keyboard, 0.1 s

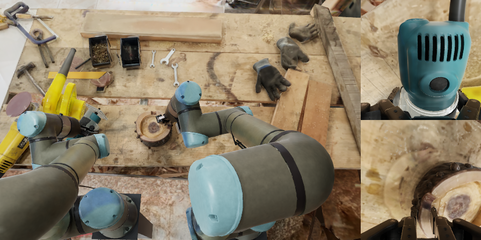R -48 933 474, -25 95 17, -92 -18 -35, 22. L -374 931 440, 17 91 38, -88 -3 47, 81. Camera 991, 0 89 46, 100 0 0

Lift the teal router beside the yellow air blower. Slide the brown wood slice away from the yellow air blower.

R> d3 s1 x22 L> d1 r4 s1 k1 x41
